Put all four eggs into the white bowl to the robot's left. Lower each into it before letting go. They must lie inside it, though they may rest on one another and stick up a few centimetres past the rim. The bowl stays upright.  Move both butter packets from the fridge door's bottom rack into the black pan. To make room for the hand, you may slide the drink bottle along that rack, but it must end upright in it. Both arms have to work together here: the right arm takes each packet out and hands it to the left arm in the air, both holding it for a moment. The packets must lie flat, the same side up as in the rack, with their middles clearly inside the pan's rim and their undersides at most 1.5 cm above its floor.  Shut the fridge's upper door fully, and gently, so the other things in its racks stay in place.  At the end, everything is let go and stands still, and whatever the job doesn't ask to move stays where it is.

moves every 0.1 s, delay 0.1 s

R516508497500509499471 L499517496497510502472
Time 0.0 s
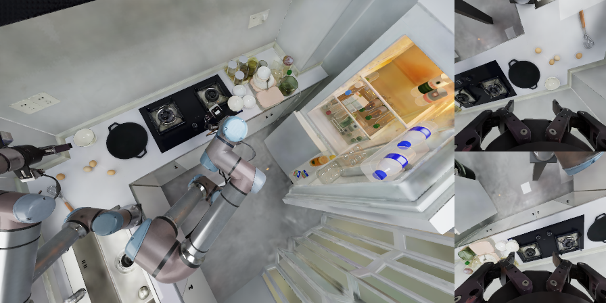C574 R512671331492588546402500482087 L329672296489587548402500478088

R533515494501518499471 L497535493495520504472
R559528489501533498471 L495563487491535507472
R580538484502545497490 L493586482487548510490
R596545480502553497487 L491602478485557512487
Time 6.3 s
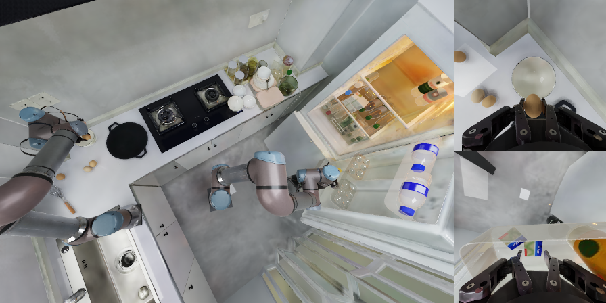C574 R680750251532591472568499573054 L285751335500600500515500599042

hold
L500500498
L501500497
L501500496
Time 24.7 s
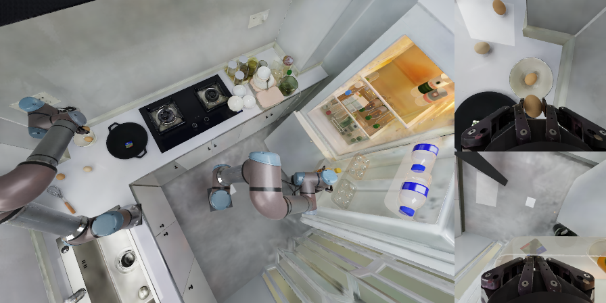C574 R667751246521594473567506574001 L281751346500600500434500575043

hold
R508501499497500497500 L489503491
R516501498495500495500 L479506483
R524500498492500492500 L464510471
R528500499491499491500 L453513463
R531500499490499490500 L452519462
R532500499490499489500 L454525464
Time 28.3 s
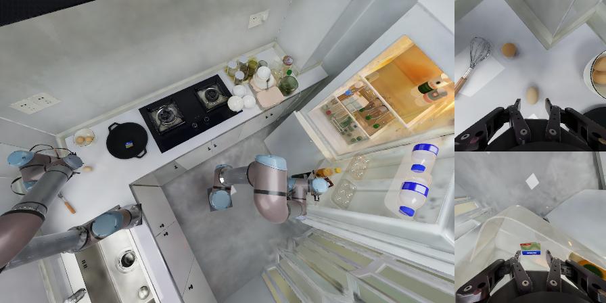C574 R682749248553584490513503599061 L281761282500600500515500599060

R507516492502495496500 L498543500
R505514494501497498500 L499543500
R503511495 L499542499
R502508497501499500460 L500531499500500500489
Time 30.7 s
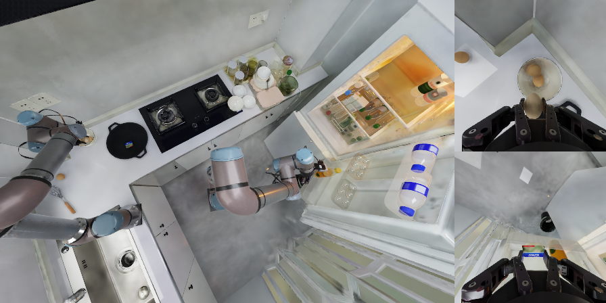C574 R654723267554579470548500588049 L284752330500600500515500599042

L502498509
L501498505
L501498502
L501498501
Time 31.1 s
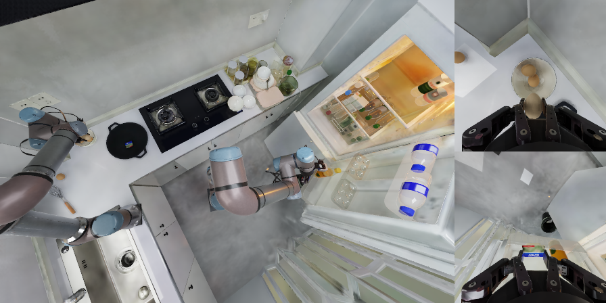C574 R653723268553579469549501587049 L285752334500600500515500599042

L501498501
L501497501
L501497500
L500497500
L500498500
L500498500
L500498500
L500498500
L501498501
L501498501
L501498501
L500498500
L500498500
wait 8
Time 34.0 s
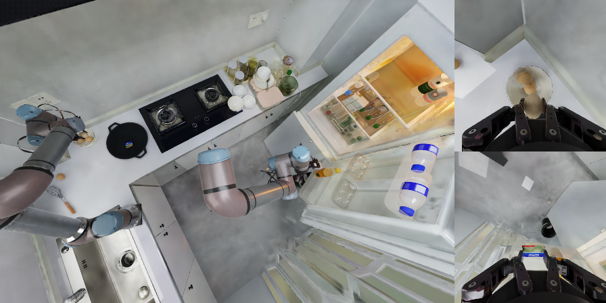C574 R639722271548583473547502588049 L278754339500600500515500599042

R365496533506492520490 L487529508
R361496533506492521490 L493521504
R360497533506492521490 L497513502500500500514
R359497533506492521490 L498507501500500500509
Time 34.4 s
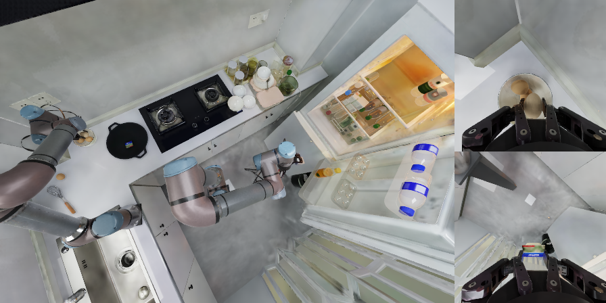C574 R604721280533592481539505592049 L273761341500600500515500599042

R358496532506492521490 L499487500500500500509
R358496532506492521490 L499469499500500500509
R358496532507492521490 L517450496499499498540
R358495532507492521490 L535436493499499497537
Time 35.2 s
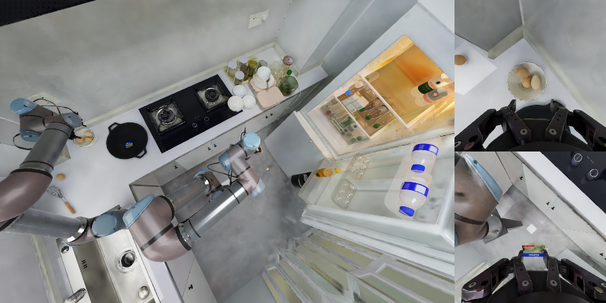C574 R536720296500600494524506597049 L290742339504600499514501599088

R359493531506492521490 L628453476496496491500
R359493531506492521490 L630454475496496491500
R359493530506492522490 L631454474496496491500
R359493530506492522490 L631454474496496491500
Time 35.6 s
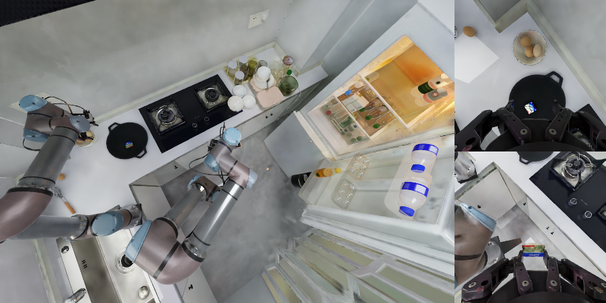C574 R502719304483599498517505598049 L321730334512599496511503599088

R361492530506492521490 L631454474496496490500
R363492530506492521490 L631454474495496490500
R382493525505493518490 L631454474495496490500
R401494521504494515490 L632454473495497490500
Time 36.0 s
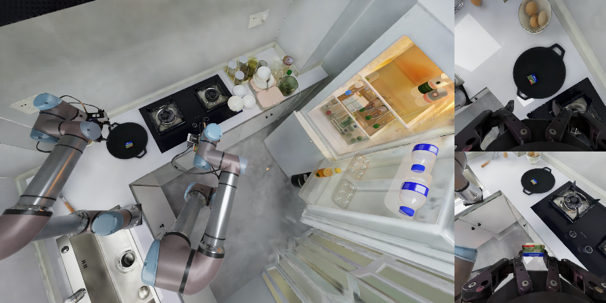C574 R469717312466594502510502599049 L352719329520598494507505600088

R432495513503496510490 L632454473495497491500
R457497508502498506490 L632454473496497491500
R477497504501499503490 L632453474496496491500
R488498502 L632453475496496491500
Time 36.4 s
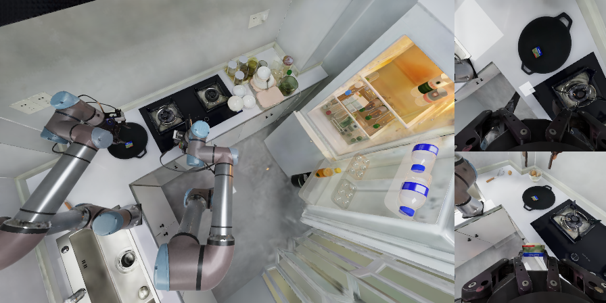C574 R454717315458591502507501600049 L384708323527596491505508600088

R495498501 L631455475496496491500
R497498501 L631458476496497491500
R499498501 L628474480496497492500
R499498501 L624489484497497492500
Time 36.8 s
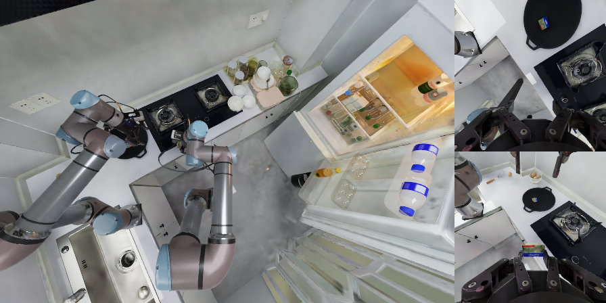C574 R452717315458591502507501600049 L412698319534593489503510599088

R499498501 L604508490497498495500
L585521494498499496500
L557520497
L535517498
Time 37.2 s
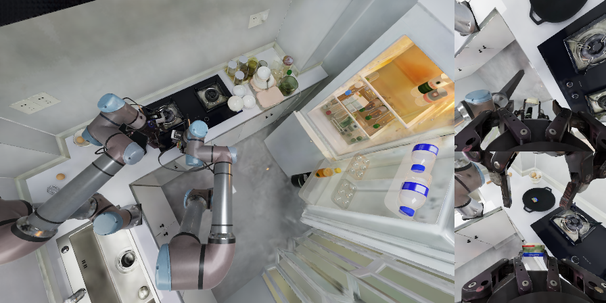C574 R452717315458591502507501600049 L438698316539591488502512599088

L519512499
L509507499
L505505499
L502504500
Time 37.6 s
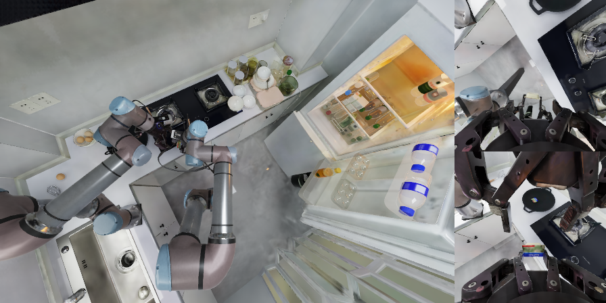C574 R452716315458591502507500600049 L444700316540591488502512599088

L501503500
L501503500
L501503500
L501502500
L501502500
L501502499
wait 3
L506512498500500500477
L512521497500500500477
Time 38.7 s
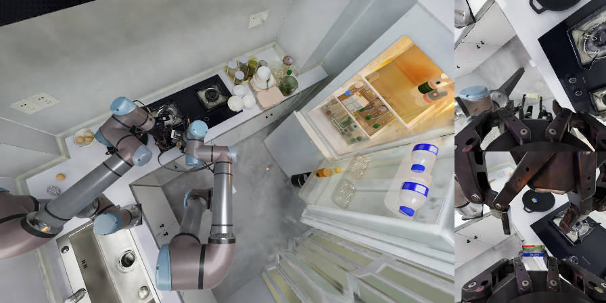C574 R452716315458591503507500600049 L444701316540591488502513599088

L515529496500500500477
L516533496
L512526497500500501486
L508519498500500501494
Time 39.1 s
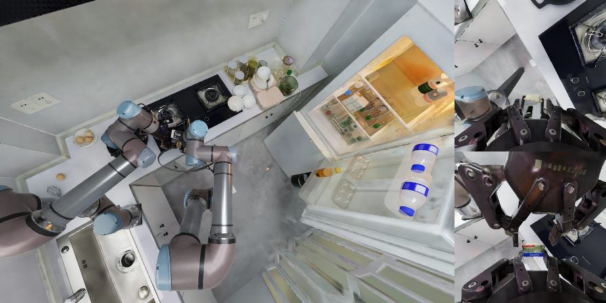C574 R452716315458591503507500600049 L448708315540591488502513599065

L505511499500500501494
L502506499500500500494
L501503500
hold
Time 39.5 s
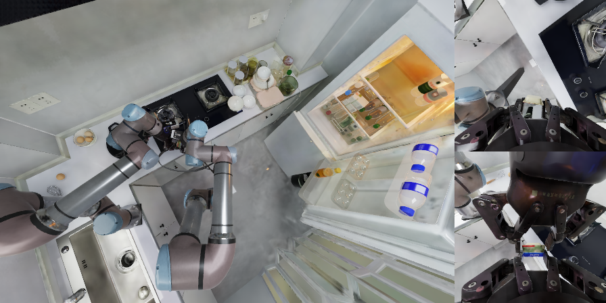C574 R452716315458591503507500600049 L449710315539591488502513599059

hold
hold
hold
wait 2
L500501500500500500460
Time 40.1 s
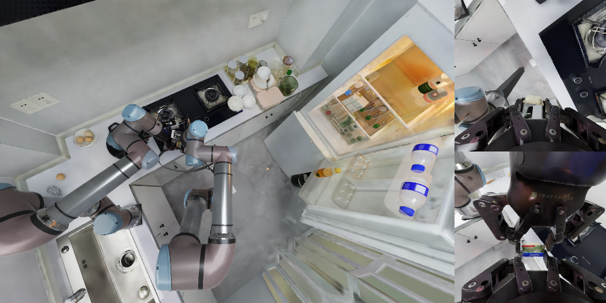C574 R452716315458591503507500600049 L449710315540591488502513599059

L500501500500500500460
L500500500500500500460
hold
L500500500500500500460
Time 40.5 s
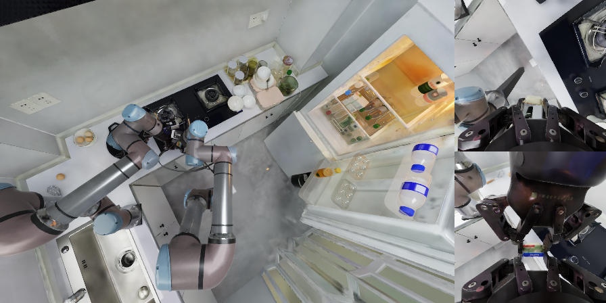C574 R452716315458591503507500600049 L449710315540591488502513599050

L500500500500500500460
L500500500500500500460
hold
R500500500500500500516
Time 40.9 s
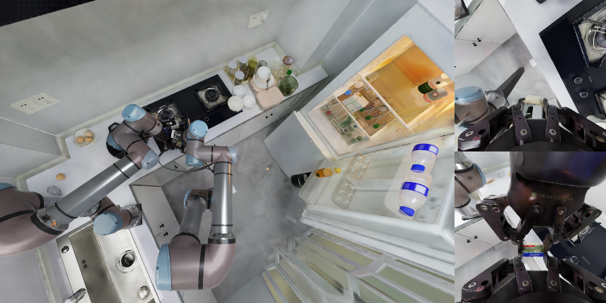C574 R452716315458591503507500600049 L449710315540591488502513599050

R500500500500500500516
R515503499500500500516 L493486502
R530506497500499500516 L486473505
R556508494501497499460 L461479512501494496490
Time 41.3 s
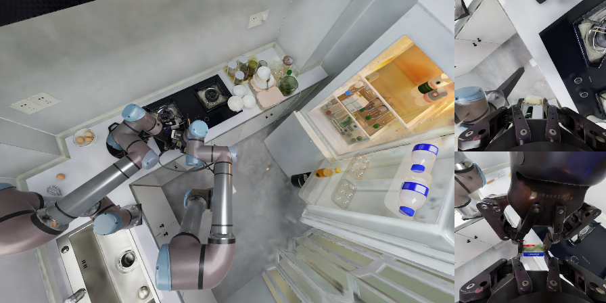C574 R454717315458591502507500600065 L448710315539591487502513599050

R577508491501495497460 L438488520503489491490
R599506488501490495460 L413512527505482485490
R614503484501487493460 L396533532507477481490
R624500482501484491460 L385548534508474478490
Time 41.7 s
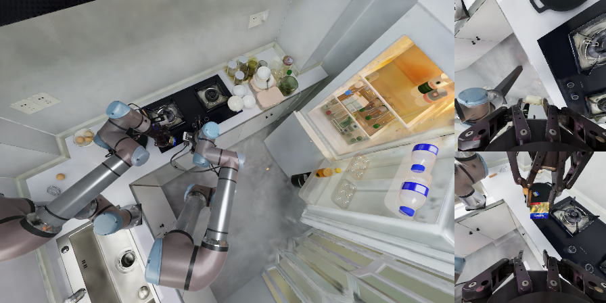C574 R470718314460592501503500600041 L436708319546588492495511599050

R630497480502483491468 L378556535508472477490
R633496479502482490476 L375560535509471476490
R635496478502482490476 L373563535509470476490
R635496474502481489491 L373564535509470476490
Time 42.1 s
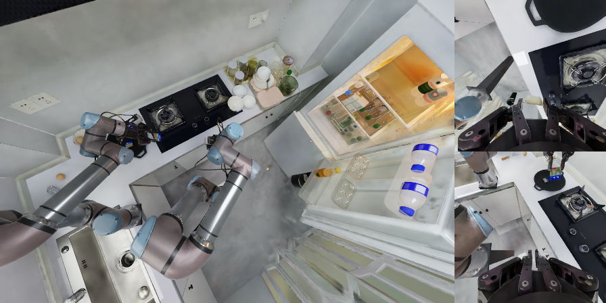C574 R505718310468595498487498599001 L404723330563576513471508595050

R635497470503480489500 L372565535509470476490
R633498462504479489500 L372565534509470476490
R631499455505478488500 L372565534509470476490
R626500445506477488500 L378565530508473478490
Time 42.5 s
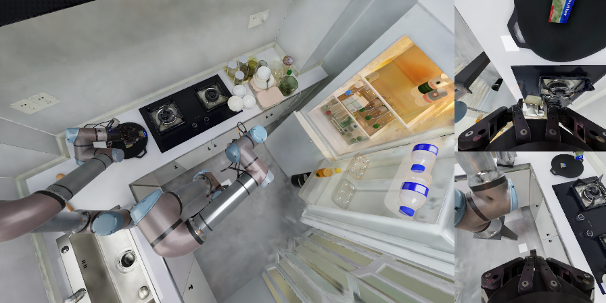C574 R537718303477597496470497595001 L373738339571561536449509586050

R622500436507476488500 L383564526507476480490
R616502426509475487500 L397563518505482485490
R611503418510475487500 L409561511504487489490
R603505409511474487500 L426559505502492493490
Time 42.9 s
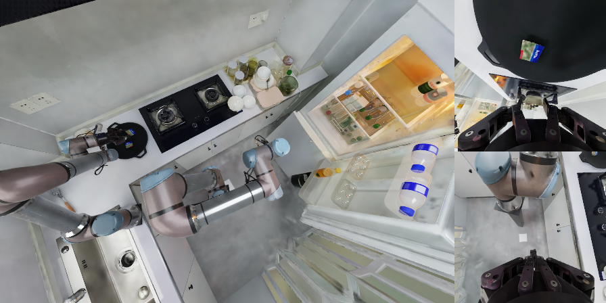C574 R563718290486599499454494588001 L349752345571548551437513576050

R597506402512473487500 L439557501502496496490
R589506396513473487500 L458549499501498498490
R583507391513473488500 L473542499
R577508386514473488500 L485529499
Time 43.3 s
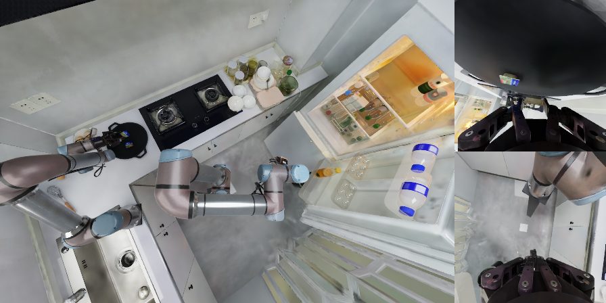C574 R590719265497600509432491573001 L332767345571544555434515573050

R572509383514472488500 L493518500
R569508380515472488500 L497510501500500500514
R566508379515472488500 L498505501500500500512
R565508378515473488500 L497484499500500500512
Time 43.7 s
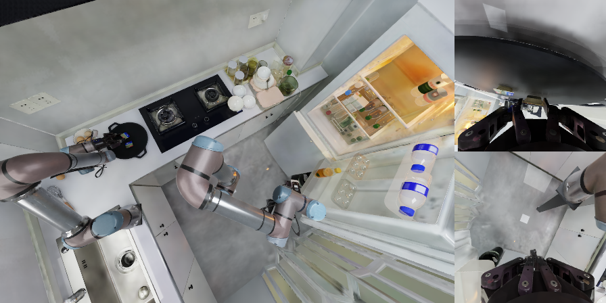C574 R606722242501598520418490557001 L331771345571544555433515573050

R564509378515473488500 L495465497500500500512
R564509378516473488500 L481450485499505508508
R548507407512479491500 L481454483499506509500
R548508407512479491500 L468450470497512517500
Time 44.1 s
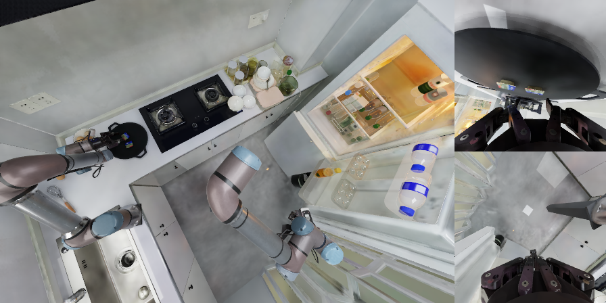C574 R622723213504594533407492536001 L329765344571545554434514574062

R555508414514478491500 L450463450494522531500
R566507413516476491500 L431472432491532544500
R580506429520474492500 L416480417488539554500
R591506445522474493500 L406485405486545561500
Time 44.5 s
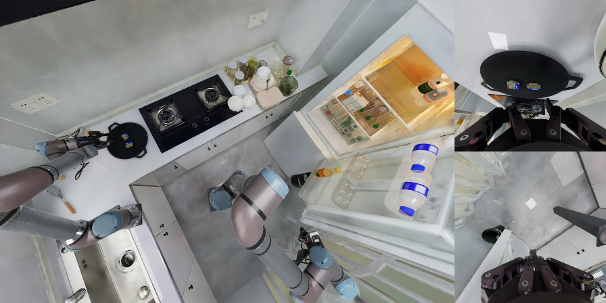C574 R638725190503588547401496514001 L316757333563567540445502584062

R596505471524475496500 L398487399486543558500
R598504493524477498500 L394489399487540553500
R590503515522480499500 L391491404489532542500
R582502531521482500500 L390493408491526534500
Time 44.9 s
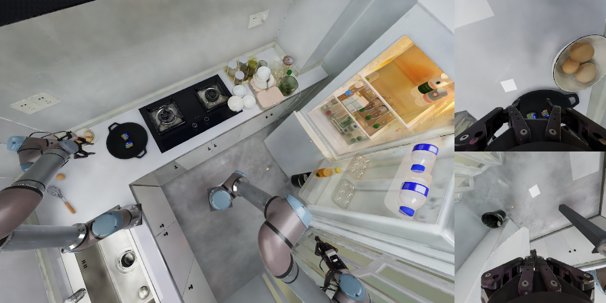C574 R658725183495579561400498495001 L295755312537592515475494597062

R558502541515487500500 L389495412493520527500
R536501547510491500500 L389497414494517523500
R519501537506495500500 L391501416495515520500
R509501526503497500500 L392505417496513518500
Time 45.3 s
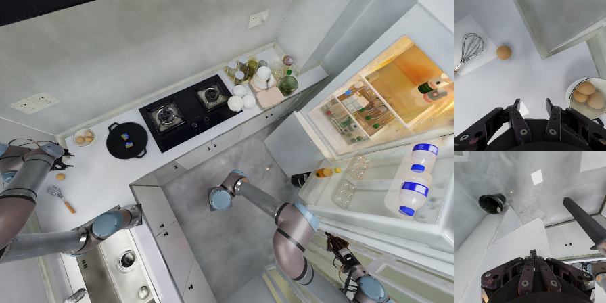C574 R674726193487569571402500482001 L265754288512599503497497600062

R504501515 L410515430497510514500
R502501508 L427522442498507510500
R501501504 L452520461499504506500
R501501502 L471514477499502503500
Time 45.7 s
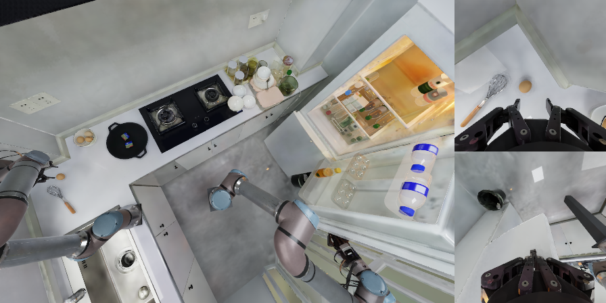C574 R675726196486568572402500481001 L246757273502600501505499600062

L484508488
L492504495
L496501498
L497500499
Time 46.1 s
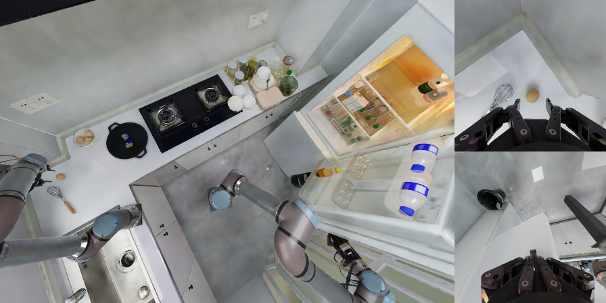C574 R675726197486568572402500481001 L241760268501600500506500600062

L498499500
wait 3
R495500504 L499511500
R490500507 L500523500
R485500511500501500500 L500534500
R482499514 L501543499
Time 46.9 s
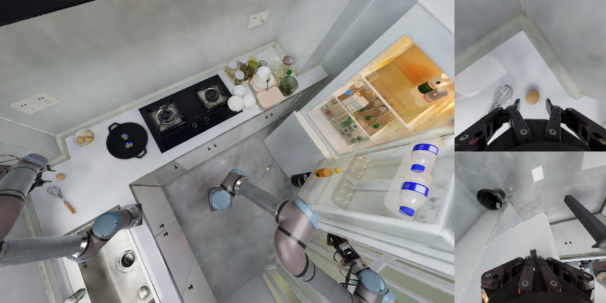C574 R674726198486568572402500481001 L241763268500600500506500600062

R474499521500503500500 L501543499
R467499528500505500500 L501542499
R455499539500507500500 L501531499500500500490
R445499549500509500500 L501521499500500500490
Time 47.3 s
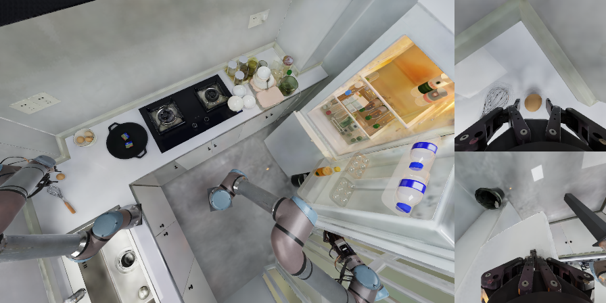C574 R669726202487568572401500483001 L241772268500600500506500600062

R436499562500511500500 L501512499500500500460
R430499572500512500500 L501506499500500500460
R429500581500513500500 L501503499500500500460
R429500587500513500500 L501502500500500500460
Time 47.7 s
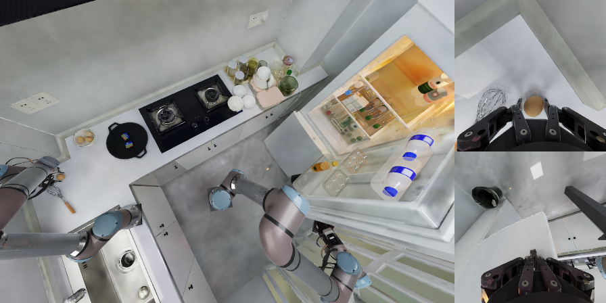C574 R655726216493568573400500491001 L241776268500600500506500600049

R433501593500514500500 L501484500500500500460
R437501597500514500500 L502468500500500500460
R442501600500514500500 L514450509500501500460
R447501603500514500500 L525434519
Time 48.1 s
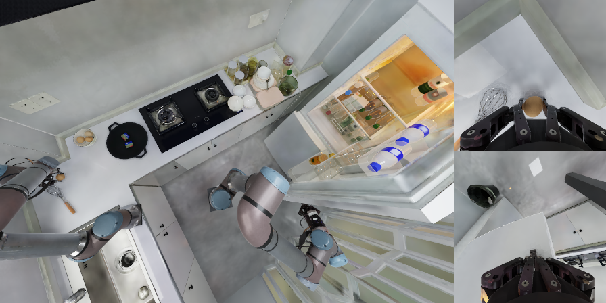C574 R638726237502568573400500502001 L241774268500600500506500600046

R453501606500513500500 L547441535500502500490
R458501608500513500500 L565450547
R464501610500513500500 L577462558500503500490
R469501611500513500500 L585471565500503500490
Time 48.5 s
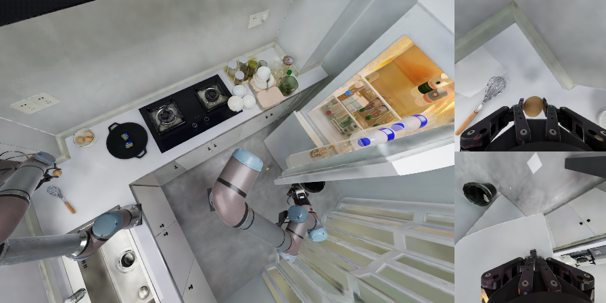C574 R627726262510569572401500514001 L250760275500600500508500600046

R476500613501513500500 L582477575500504500490
R481500614501514500500 L578480583500504500490
R488499615501514499500 L565484592500505500490
R492499616501514499500 L553486601500505500490
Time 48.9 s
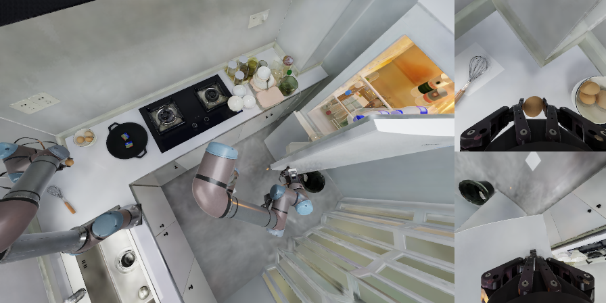C574 R621726289518569570403500525001 L269755293500600500511500599046

R499498616501514499500 L543489606500504500490
R504499616501514500500 L537493608500503500490
R511498615501514500500 L530495595
R518498614501514500500 L524497581
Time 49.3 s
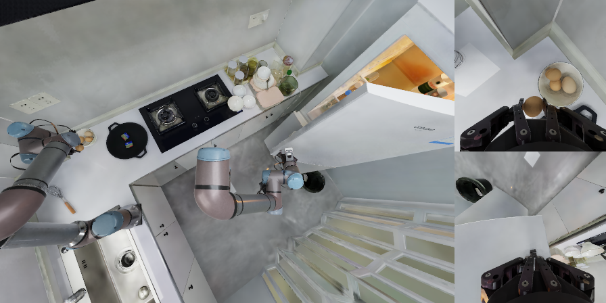C574 R621726320527569567407500537001 L281752321500600500514500599046

R526498613501515499500 L517498556
R531498612501515499500 L511499535
R538499610501515499500 L507499519
R543499608501515499500 L504498510
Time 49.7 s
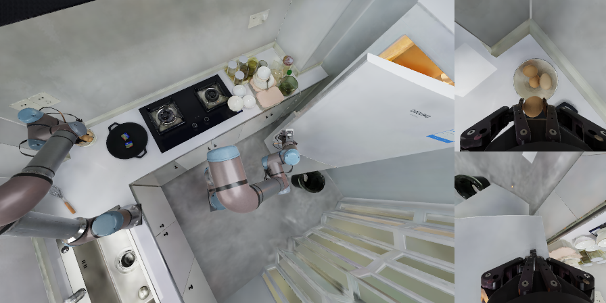C574 R628726347535569563412500548001 L284752334500600500515500599046

R549499605501515500500 L502498505
R554499602501515500500 L501498503
R560499598501515500500 L501498501
R565500595501515500500 L501498501
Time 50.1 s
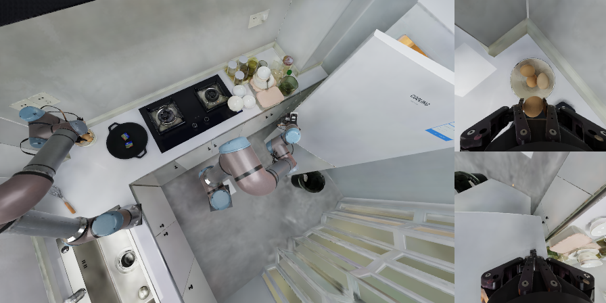C574 R640726372542569559419500558001 L284752335500600500515500599046

R569500589501515500500 L501498501
R571501584501515500500
R568501573500513500500
R563501563500512500500
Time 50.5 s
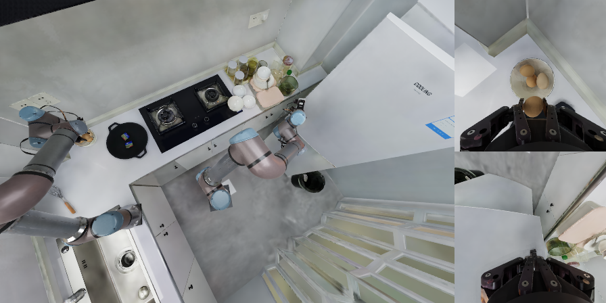C574 R655726391548569554426500567001 L285752335500600500515500599046

R552501550500510500500
R543500539500508500500
R529500526500505500500
R518500515500503500500
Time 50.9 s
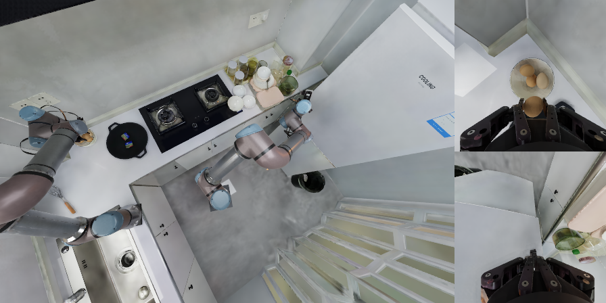C574 R668726404553569550432500573001 L285752335500600500515500599046

R510500508
R505500503
R502500501
hold
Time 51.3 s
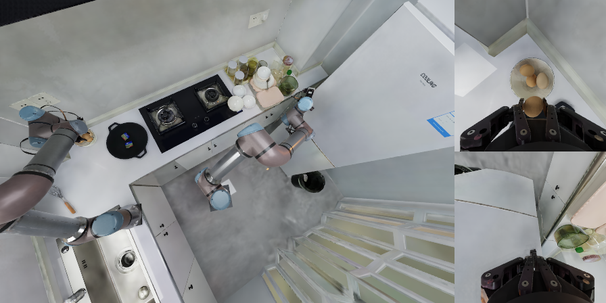C574 R671726407554569549433500574001 L285752335500600500515500599046

hold
hold
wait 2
R488498492500500500540 L492504497500516500490
R476496483500500500540 L484508494500531500490
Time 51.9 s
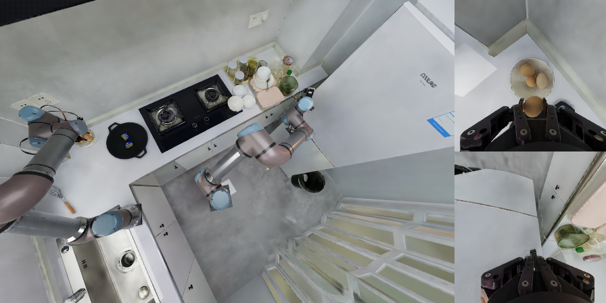C574 R671726407554569549433500574001 L285752335500600500515500599046

R460492471499501501540 L477517491500545500490
R447487462499501501540 L472526489500553500490
R436483453496503505540 L478533491500543500490
R428479446494505508528 L484538493499530500490
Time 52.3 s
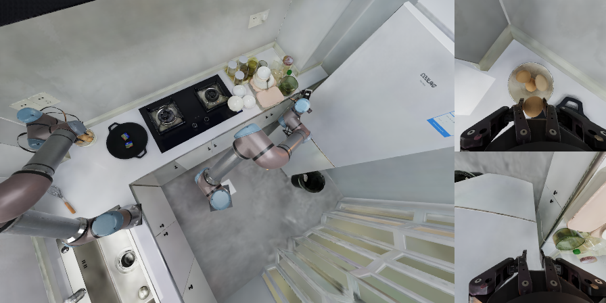C574 R662724400554570548434500575040 L279755333500600501550500587046

R423476442492507511520 L491531495499517500490
R420474439490509514519 L496523497499509500490
R430477445490508513500 L498514498500504500514
R440480453491507512500 L499508498500502500509
